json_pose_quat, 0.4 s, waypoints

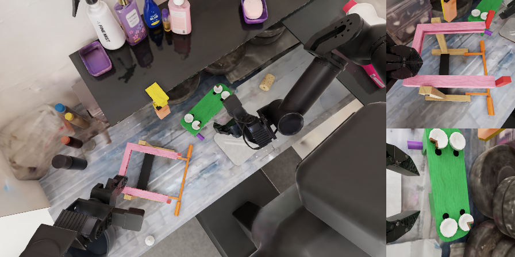R 318 -83 53, 50 5 -87, 9 -100 0, 69. L 317 350 191, 29 -30 -91, -63 66 -42, 0. Camera 188 155 950, 18 -12 -98, -56 -83 0
{"right": {"position": [0.318, -0.083, 0.053], "rotation": [0.013, -0.965, -0.045, -0.259], "gripper": 0.069}, "left": {"position": [0.317, 0.350, 0.191], "rotation": [0.082, -0.363, 0.906, -0.200], "gripper": 0.000}}

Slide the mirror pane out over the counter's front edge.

{"right": {"position": [0.317, -0.083, 0.049], "rotation": [0.012, -0.965, -0.046, -0.258], "gripper": 0.070}, "left": {"position": [0.318, 0.350, 0.191], "rotation": [0.083, -0.363, 0.906, -0.203]}}
